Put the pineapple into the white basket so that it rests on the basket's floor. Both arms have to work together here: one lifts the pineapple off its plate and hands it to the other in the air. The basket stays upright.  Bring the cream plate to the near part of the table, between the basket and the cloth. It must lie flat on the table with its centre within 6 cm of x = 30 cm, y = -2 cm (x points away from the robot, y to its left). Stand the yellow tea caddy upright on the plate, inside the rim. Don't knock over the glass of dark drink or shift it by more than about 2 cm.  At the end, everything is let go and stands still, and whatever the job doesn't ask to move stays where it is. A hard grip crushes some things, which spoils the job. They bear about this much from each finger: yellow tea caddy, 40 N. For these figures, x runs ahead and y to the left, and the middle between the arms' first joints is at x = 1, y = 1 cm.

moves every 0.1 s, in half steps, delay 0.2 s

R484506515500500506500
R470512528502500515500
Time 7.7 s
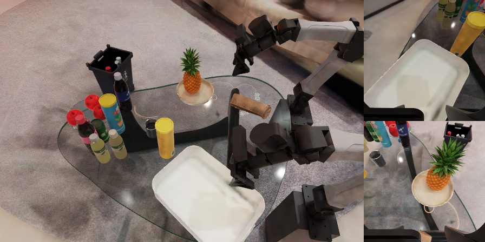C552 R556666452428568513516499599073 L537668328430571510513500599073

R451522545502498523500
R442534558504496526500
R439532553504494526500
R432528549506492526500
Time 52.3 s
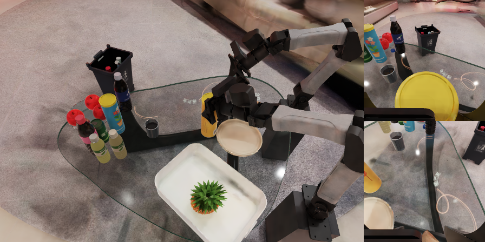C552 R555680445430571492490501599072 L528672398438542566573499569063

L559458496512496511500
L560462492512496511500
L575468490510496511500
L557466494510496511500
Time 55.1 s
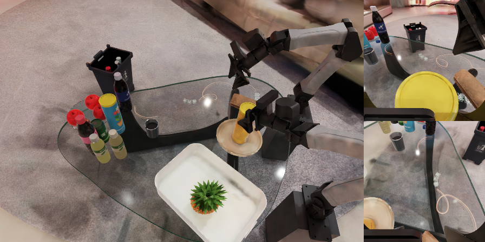C552 R555680445430571492490501599072 L562685398440537570576500565063

L499500496
L499500496
L499500496
L499500496
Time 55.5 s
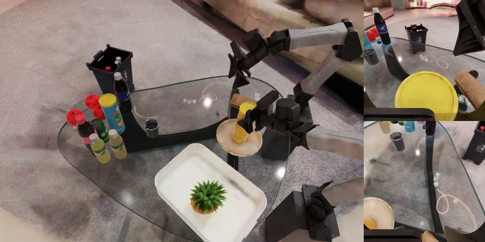C552 R555680445430571492490501599072 L562685398438535570575499566063

L501500496
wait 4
L500500498500500500514
L500502498500500500511
L500500500500500500509
hold
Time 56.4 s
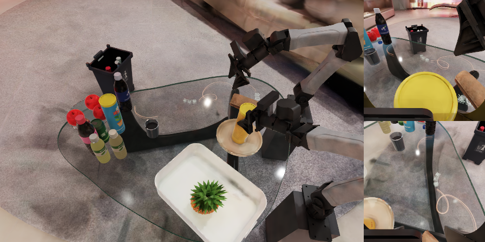C552 R555680445430571492490501599072 L562685397438535570575500567075

hold
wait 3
L517494484
L534484465
L548472448
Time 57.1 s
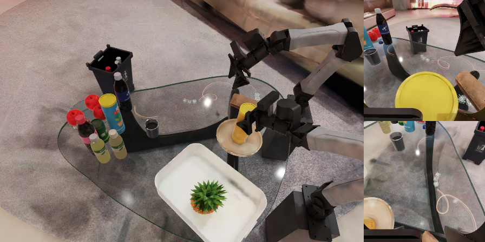C552 R555680445430571492490501599072 L562685397437535570574500567074

L549468444
L544478449
L536498454491498494500
L527516466488498491500
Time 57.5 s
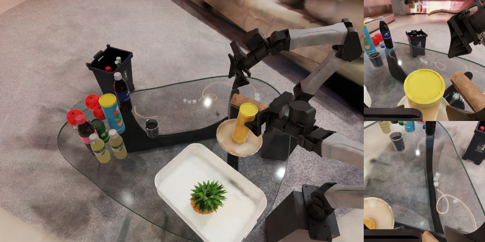C552 R555680445430571492490501599072 L569677391438530572575499566074

L529508460488498491500
L536492455489498493500
L530486464493498494500
L516488479
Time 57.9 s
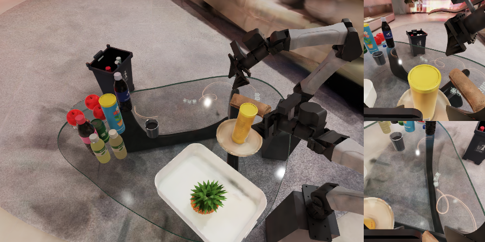C552 R555680445430571492490501599072 L574674384438533571576500565074

L502498492497496497500
hold
hold
L498496501
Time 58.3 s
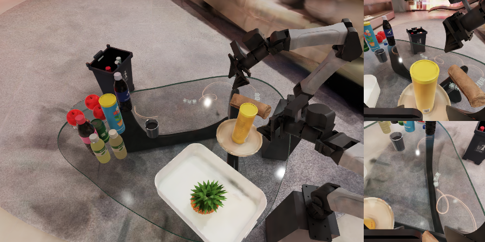C552 R555680445430571492490501599072 L576673382438534571575501566074

L498494501
L499494504
L499492504
L500496502
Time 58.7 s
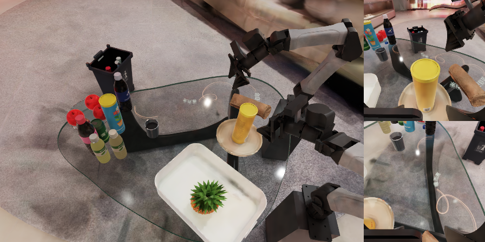C552 R555680445430571492490501599072 L576673381438535570575500566074

hold
hold
hold
hold
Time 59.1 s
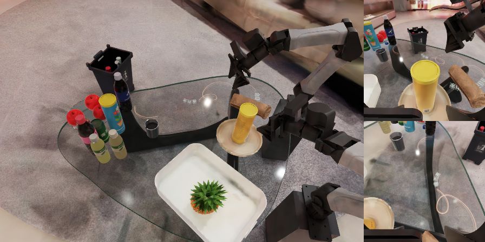C552 R555680445430571492490501599072 L576673382438535570575500566074

hold
hold
hold
hold
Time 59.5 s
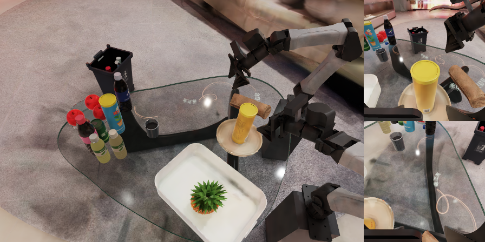C552 R555680445430571492490501599072 L576673382438535570575500566074

hold
hold
hold
hold
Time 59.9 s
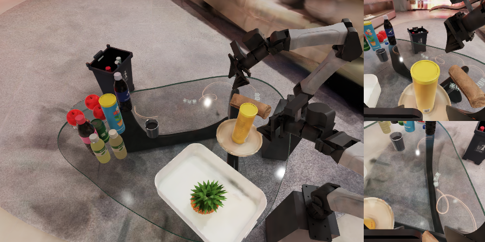C552 R555680445430571492490501599072 L576673382438535570575500566074

hold
hold
hold
hold
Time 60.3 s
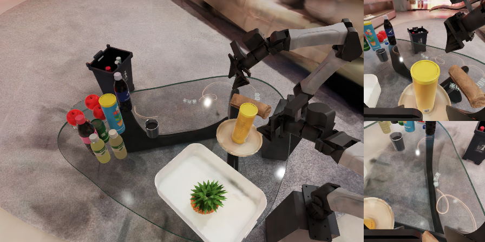C552 R555680445430571492490501599072 L576673382438535570575500566074

done
